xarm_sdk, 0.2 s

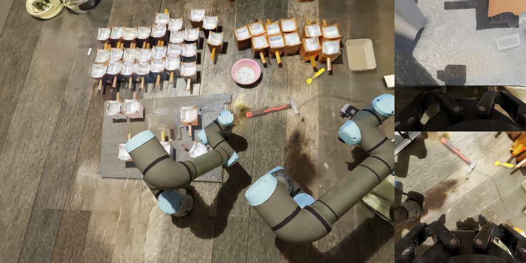R 329 -494 283, 0 0 -100, 77 -64 0, 88. L 386 54 5, 0 6 -100, 100 -2 0, 87. Camera 1 -2 1441, 27 15 -95, 4 -99 -14
right.set_servo_cartesian([329.1, -493.9, 282.5, 179.8, -0.2, 50.2])
right.set_gripper_position(850)
left.set_servo_cartesian([386.2, 54.4, 4.5, 179.9, -3.2, 88.9])
left.set_gripper_position(846)

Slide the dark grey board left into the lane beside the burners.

right.set_servo_cartesian([329.1, -493.8, 282.5, 179.8, -0.2, 50.2])
left.set_servo_cartesian([385.8, 72.6, 4.8, 179.9, -3.4, 89.0])
left.set_gripper_position(850)
